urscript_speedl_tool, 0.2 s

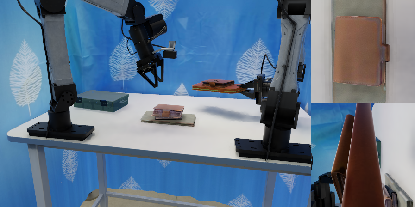R 307 216 928, -86 7 50, 5 100 -4, 13. L 8 175 869, 38 92 -9, -21 -1 -98, 98. Camera 320, 0 28 96, 100 0 0

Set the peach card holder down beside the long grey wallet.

speedl(in_tool([0.002, 0.000, 0.000, 0.00, 0.00, 0.00]), a=5) # right
rq_move(255) # right
speedl(in_tool([0.015, -0.009, 0.070, 0.06, -0.01, 0.09]), a=5) # left
rq_move(0) # left
